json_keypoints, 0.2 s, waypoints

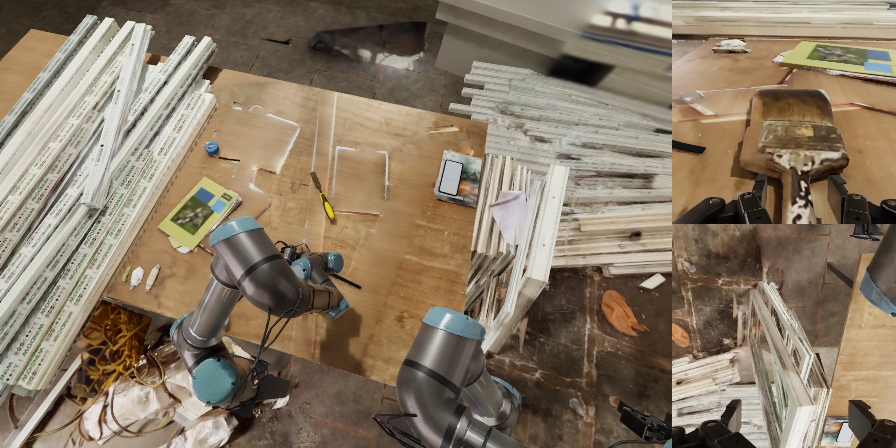R 197 -595 522, 48 1 -88, -1 100 0, 88. L 439 397 31, -2 83 -56, 100 3 0, 54. Camera 60 33 1358, 41 11 -90, 27 -96 0
{"right": {"points": [139.3, -595.8, 626.7, 197.9, -648.4, 521.4, 196.4, -540.9, 521.8]}, "left": {"points": [441.2, 297.1, 97.5, 475.3, 397.7, 30.6, 401.7, 395.7, 30.6]}}

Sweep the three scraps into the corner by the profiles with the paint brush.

{"right": {"points": [139.3, -595.8, 626.8, 197.9, -648.5, 521.4, 196.4, -540.9, 521.8]}, "left": {"points": [443.2, 268.4, 159.6, 494.2, 369.3, 92.4, 386.6, 366.4, 92.7]}}
